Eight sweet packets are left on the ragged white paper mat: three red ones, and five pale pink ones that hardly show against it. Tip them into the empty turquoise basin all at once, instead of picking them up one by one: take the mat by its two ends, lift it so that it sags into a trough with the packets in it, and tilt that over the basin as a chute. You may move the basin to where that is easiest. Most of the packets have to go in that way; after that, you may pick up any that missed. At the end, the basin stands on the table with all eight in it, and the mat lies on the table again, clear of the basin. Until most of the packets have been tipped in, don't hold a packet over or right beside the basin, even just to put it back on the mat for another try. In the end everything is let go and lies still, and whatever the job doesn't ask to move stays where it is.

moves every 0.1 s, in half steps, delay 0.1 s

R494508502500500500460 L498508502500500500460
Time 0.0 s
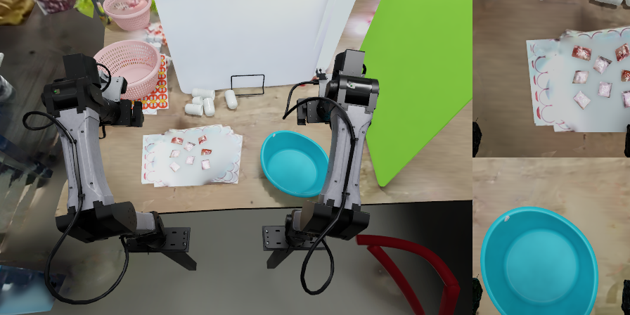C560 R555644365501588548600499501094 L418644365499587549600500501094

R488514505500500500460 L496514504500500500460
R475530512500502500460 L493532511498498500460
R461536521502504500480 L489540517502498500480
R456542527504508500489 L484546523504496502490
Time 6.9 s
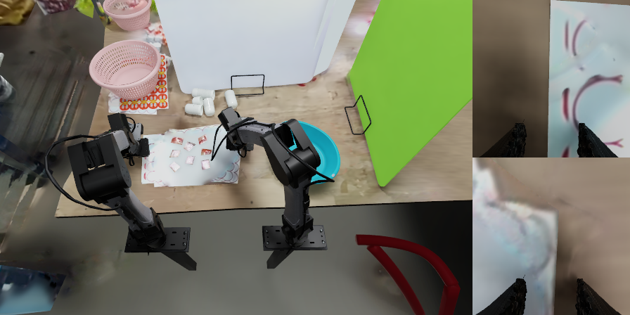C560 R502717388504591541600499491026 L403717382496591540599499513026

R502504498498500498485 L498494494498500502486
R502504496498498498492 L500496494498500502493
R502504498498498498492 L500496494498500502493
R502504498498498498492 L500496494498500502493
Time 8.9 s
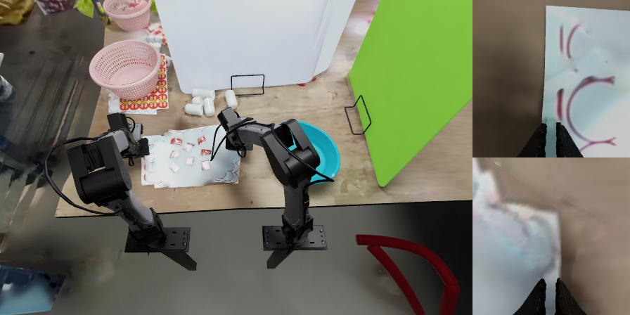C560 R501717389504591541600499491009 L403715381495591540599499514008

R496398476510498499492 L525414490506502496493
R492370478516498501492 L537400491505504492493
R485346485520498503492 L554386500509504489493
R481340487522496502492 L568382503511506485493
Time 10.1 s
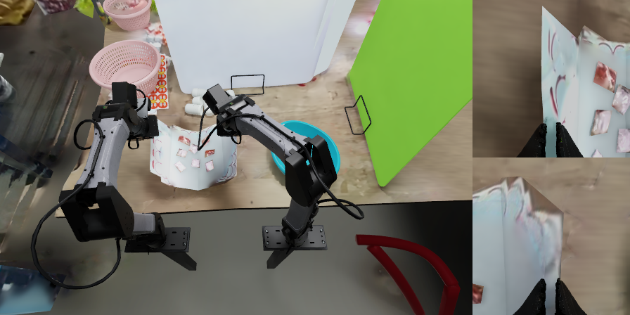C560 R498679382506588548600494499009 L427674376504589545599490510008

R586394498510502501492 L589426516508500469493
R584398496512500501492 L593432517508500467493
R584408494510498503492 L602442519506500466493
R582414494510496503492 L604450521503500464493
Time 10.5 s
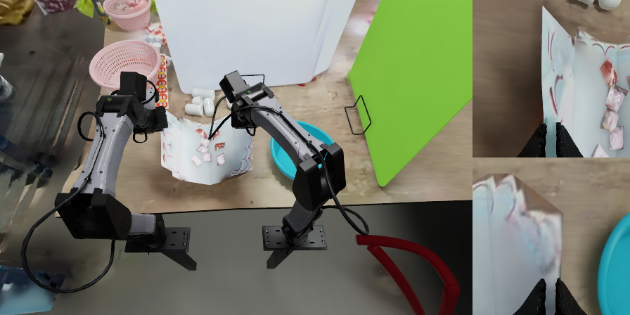C560 R511670383511588547599490496009 L438665376512587547598482509008

R580416496512494505492 L606454522503500464493
R578418496512494505492 L606460526501502464493
R576416494514492505492 L608462528501502464493
R574416497514492505492 L610460528501502464493
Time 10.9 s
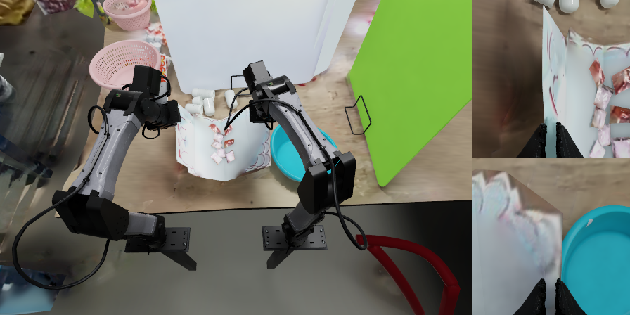C560 R525665383514588545599487495009 L451659376521585549595471509008

R576422496516492505492 L612460530504502466493
R576424500519492507492 L615462534508502467493
R576430502521492507492 L617466540510502469493
R575430509525492506493 L617468544512500471493
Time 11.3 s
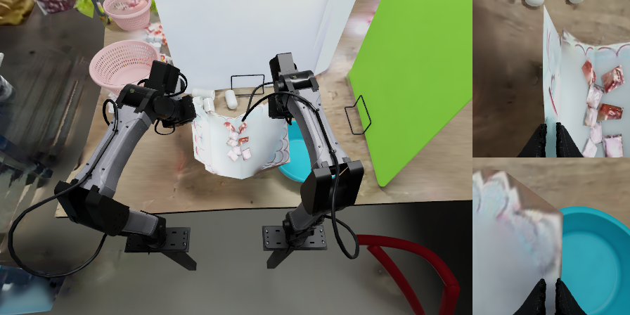C560 R540662384515589543599486495009 L465656376530583547592462508008

R573430511527492506492 L616468548514500473493
R571430517530492504492 L616466550516500475493
R570426521532492504493 L614464552518498475493
R570424525534490502492 L616462556518498475493
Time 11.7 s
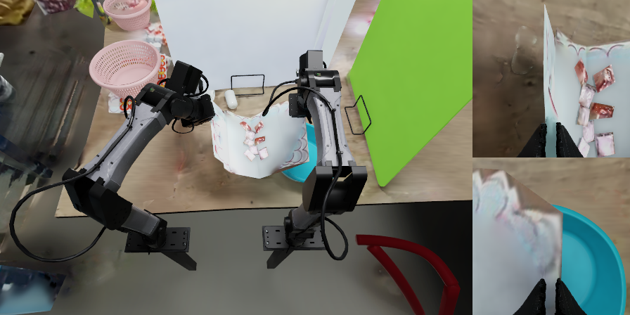C560 R554661384515590541599487493009 L479656377536580547590456507008

R570422529536490501492 L616460556520498474493
R572426531536490499492 L616458556522498474493
R571428533538488499492 L616454556524498474493
R571428537538488497492 L616450558528498476493
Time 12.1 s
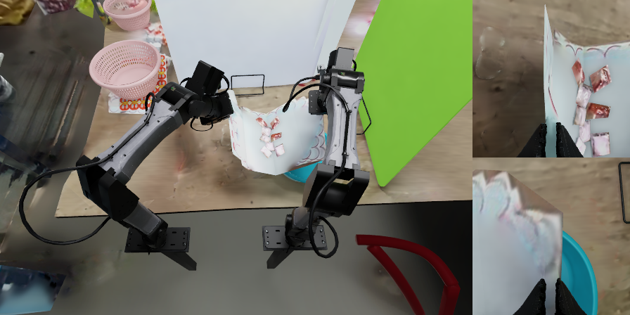C560 R568658385514588546599488492009 L493655380541577549587451504008

R571426541542488497492 L617444560532498476493
R571422545544488497492 L617442560534496477493
R567420543550488496492 L611440558539496479493
R561418542552490494492 L604438557541496479493
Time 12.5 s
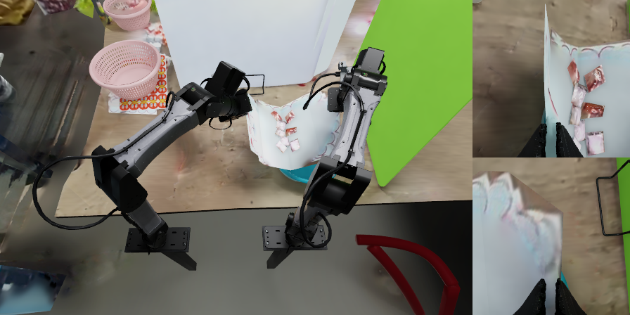C560 R581656387513584553599491491009 L507652383544571555586448498008

R537422535546490493492 L578446550535496481493
R527428534550490492492 L570448549539498481493
R526434532556490494492 L568450547545498485493
R530438526562492496492 L569454541553500486493
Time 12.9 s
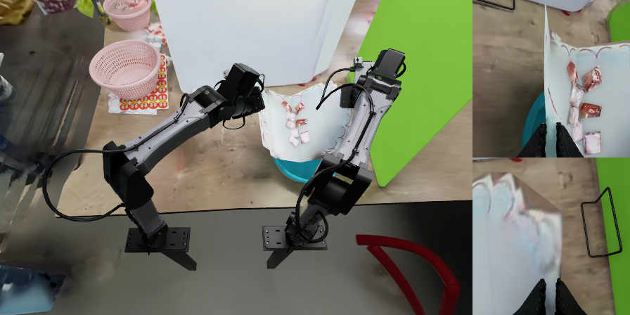C560 R589653391512576564599493490009 L515649386545562564584447492008

R527424518568494493492 L567466539557500490493
R513408511572492491492 L551466536559498490493
R503398508573492489492 L540450531561498488493
R496398502571494489492 L534440520561500484493
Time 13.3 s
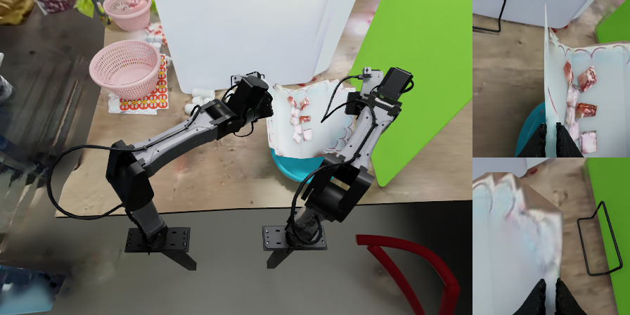C560 R594657391510564576599498488009 L521652387545552573586452481008

R494400498569494489492 L529426510561500482493
R494400502561494488492 L525416506551502478493
R494398500559494486492 L522410500549502478493
R494398496561494486492 L520414497551504478493
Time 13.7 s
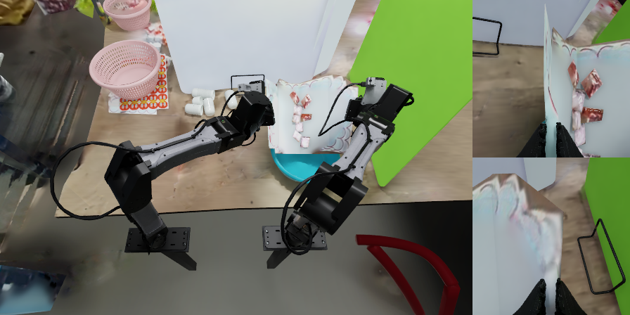C560 R595657390511550586599501487009 L523654388544539581587459473008

R489406491557494486492 L518424495545504481493
R489406491551494486492 L518428497541504481493
R490402497543494485492 L518424499533504480493
R488402497537494483492 L516428499526502478493
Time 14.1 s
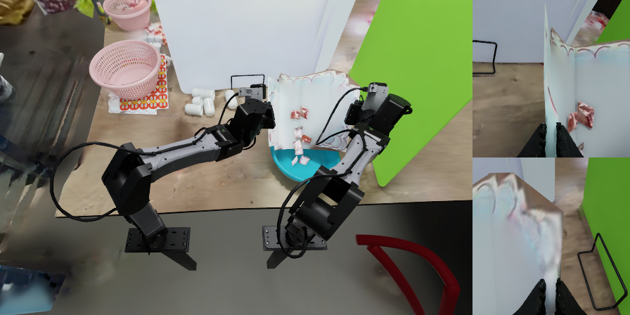C560 R596656390511538592599503486009 L523653387545528585587463467008

R488410495531494486492 L516432499520504478493
R485418491527494486492 L516438497517504481493
R485424491525494488492 L516444497515504483493
R487432493523496488492 L516446497515504483493
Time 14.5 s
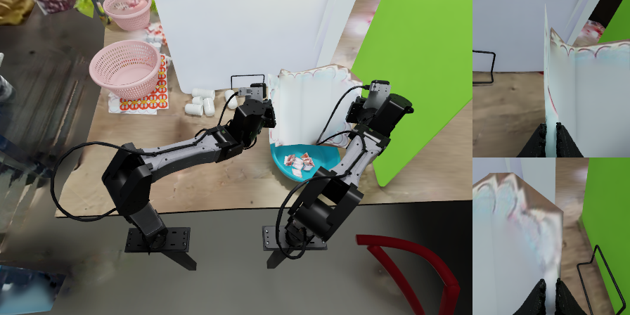C560 R595652390511532594599502487009 L523651387545524586586463466008

R492448497519496491492 L516452495513506485493
R498468500512498493492 L514462495509506487493
R502486502506500496492 L510476497505504492493
R502496502 L508486499504504494493
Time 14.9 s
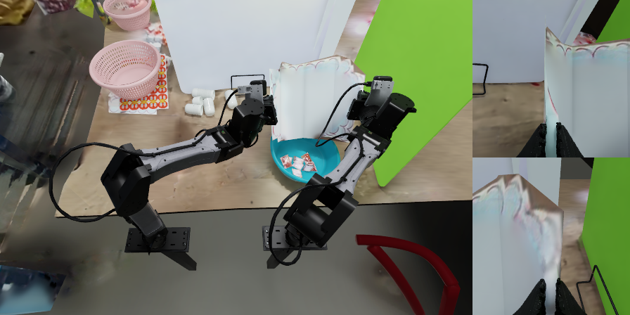C560 R594645389510524597599499490009 L524646387546517587584460463008

L506490500
L504494500
R502506500 L504498500
R502506500
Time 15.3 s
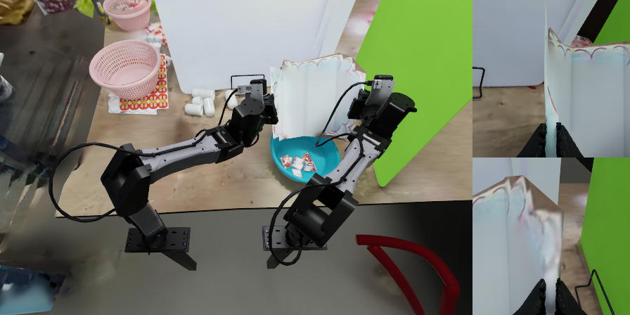C560 R594644389510522597599498490009 L525644387547515587583459462008

R500506500
R500506500
R502506500
R502506500
